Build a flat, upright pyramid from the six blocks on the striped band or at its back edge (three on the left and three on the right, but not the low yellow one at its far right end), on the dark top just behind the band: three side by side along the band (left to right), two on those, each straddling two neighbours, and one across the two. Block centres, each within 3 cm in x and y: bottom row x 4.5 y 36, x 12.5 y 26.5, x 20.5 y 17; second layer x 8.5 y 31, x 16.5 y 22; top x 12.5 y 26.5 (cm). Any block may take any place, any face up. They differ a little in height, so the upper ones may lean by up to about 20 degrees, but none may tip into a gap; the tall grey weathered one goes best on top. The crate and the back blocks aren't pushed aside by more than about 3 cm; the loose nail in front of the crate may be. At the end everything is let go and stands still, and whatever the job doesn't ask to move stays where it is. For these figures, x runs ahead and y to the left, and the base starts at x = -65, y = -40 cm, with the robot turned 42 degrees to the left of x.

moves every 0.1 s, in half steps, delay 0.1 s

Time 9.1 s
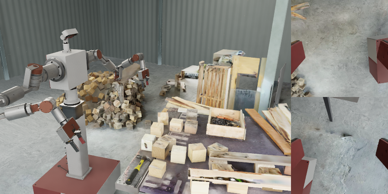C520 R409694574550586493488499401085e293638559 L499695871514599492454500411084e426662908 E500557

B520499500
B520499500
B520499500
B520499500
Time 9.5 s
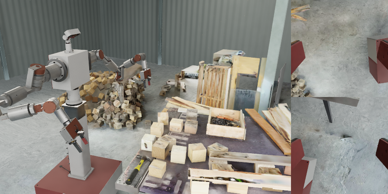C520 R413694573550586493488499401085e297638557 L504695870514599492454500411084e431662906 E500557

B520499500
B520499500
B520499500
B520498500
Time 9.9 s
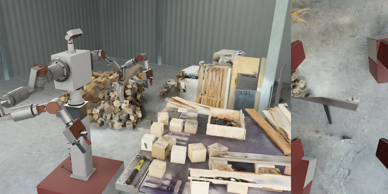C520 R418694571550586493488499401085e302638556 L509695868514599492454500411084e436662905 E500557

B520498500
B520498500
B520498500
B520498500
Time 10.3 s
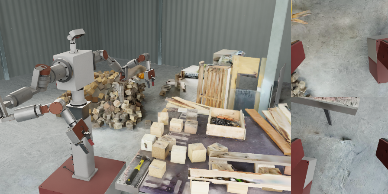C520 R424694569550586493488499401085e308638554 L514695866514599492454500411084e441662903 E500557

B520498500
B520498500
B520498500
B520498500
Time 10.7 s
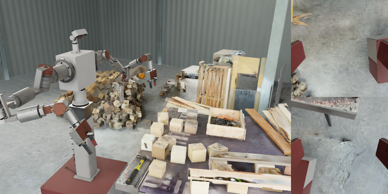C520 R428694568550586493488499401085e312638553 L519695865514599492454500411084e445662902 E500557

B520498500
B520498500
B519498500
B519498500
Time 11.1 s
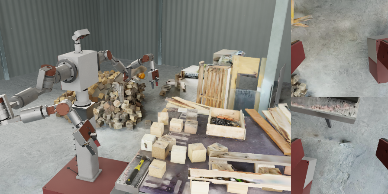C520 R433694566550586493488499401085e317638551 L524695863514599492454500411084e450662900 E500557

B519498500
B520498500
B520498500
B520498500
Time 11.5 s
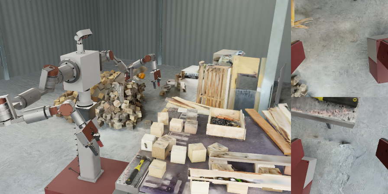C520 R438694564550586493488499401085e322638549 L529695862514599492454500411084e456662898 E500557

B520498500
B520498500
B520498500
B520498500
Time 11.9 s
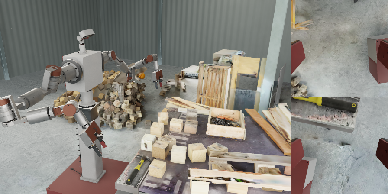C520 R443694563550586493488499401085e326638548 L533695860514599492454500411084e460662897 E500557

B520498500
B520498500
B520498500
B520498500
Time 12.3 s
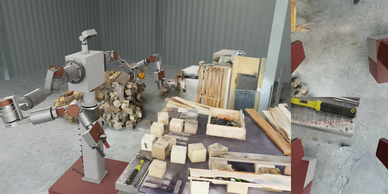C520 R448694561550586493488499401085e332638546 L539695858514599492454500411084e465662895 E500557

B520498500
B520497500
B520497500
B520497500
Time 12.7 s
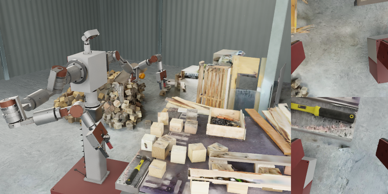C520 R453694560550586493488499401085e337638544 L543695857514599492454500411084e470662893 E500557

B520498500
B520498500
B520498500
B520498500
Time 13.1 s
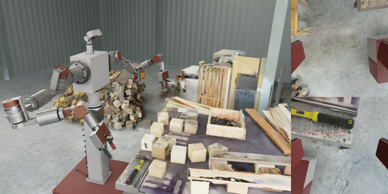C520 R457694558550586493488499401085e341638543 L548695855514599492454500411084e474662892 E500557

B520498500
B520498500
B520498500
B519498500
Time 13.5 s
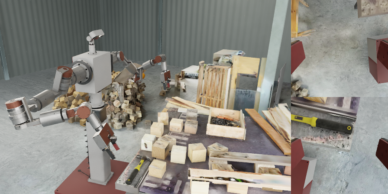C520 R463694556550586493488499401085e346638541 L553695853514599492454500411084e480662890 E500557

B519498500
B519498500
B520498500
B520498500
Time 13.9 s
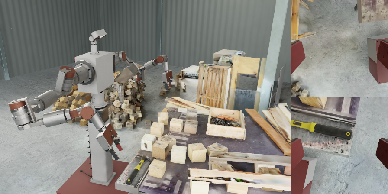C520 R467694555550586493488499401085e351638540 L557695852514599492454500411084e484662889 E500557

B520498500
B520498500
B520498500
B520498500
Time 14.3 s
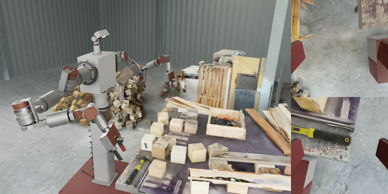C520 R472694553550586493488499401085e356638538 L563695850514599492454500411084e489662887 E500557

B520498500
B520498500
B520498500
B520498500
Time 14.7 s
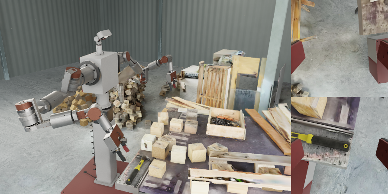C520 R477694551550586493488499401085e361638536 L568695849514599492454500411084e494662885 E500557

B520498500
B520498500
B520498500
B520497500
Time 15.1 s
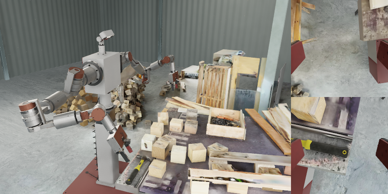C520 R481694550550586493488499401085e365638535 L572695847514599492454500411084e499662884 E500557

B520497500
B520497500
B520498500
B520498500
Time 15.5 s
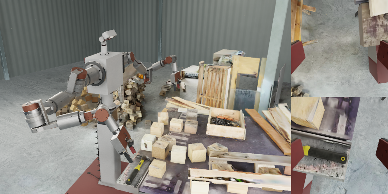C520 R487694548550586493488499401085e371638533 L577695845514599492454500411084e504662882 E500557

B520498500
B520498500
B520498500
B520498500
